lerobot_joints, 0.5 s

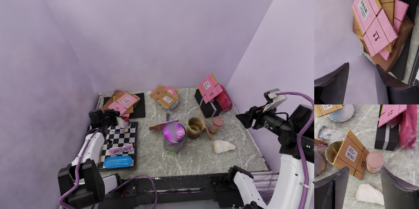R joints -31 46 73 -55 -44 -21, 220 -313 347, 90 26 -34, 28 -96 0, 48. L joints 14 76 44 -3 27 99, 396 349 167, 82 -28 -50, -51 2 -86, 40. Camera -82 72 826, 63 -1 -78, -5 -100 -3
{"right_j1.pos": -31.3, "right_j2.pos": 45.9, "right_j3.pos": 72.6, "right_j4.pos": -55.2, "right_j5.pos": -44.0, "right_j6.pos": -20.5, "right_grip.pos": 54, "left_j1.pos": 13.6, "left_j2.pos": 75.5, "left_j3.pos": 43.5, "left_j4.pos": -2.6, "left_j5.pos": 27.2, "left_j6.pos": 99.4, "left_grip.pos": 45}

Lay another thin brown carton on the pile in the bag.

{"right_j1.pos": -31.3, "right_j2.pos": 45.9, "right_j3.pos": 72.6, "right_j4.pos": -55.2, "right_j5.pos": -44.0, "right_j6.pos": -20.5, "right_grip.pos": 54, "left_j1.pos": 10.0, "left_j2.pos": 65.0, "left_j3.pos": 40.9, "left_j4.pos": -20.8, "left_j5.pos": 38.5, "left_j6.pos": 91.5, "left_grip.pos": 45}
